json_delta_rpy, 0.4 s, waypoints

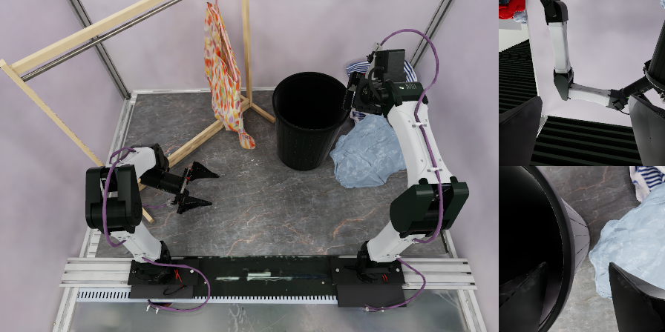R 423 -272 272, 71 8 -70, -9 -97 -21, 59. L 199 151 174, -17 -92 -36, 98 -17 -4, 84. Camera -178 7 963, 50 4 -87, 0 -100 -4

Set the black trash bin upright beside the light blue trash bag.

{"right": {"position": {"x": -55.9, "y": -7.1, "z": 64.4}, "rotation": {"roll": 1.3, "pitch": -0.2, "yaw": 0.6}, "grip": 1.00}, "left": {"position": {"x": -0.1, "y": -0.1, "z": 0.0}, "rotation": {"roll": 0.1, "pitch": 0.8, "yaw": 0.3}}}
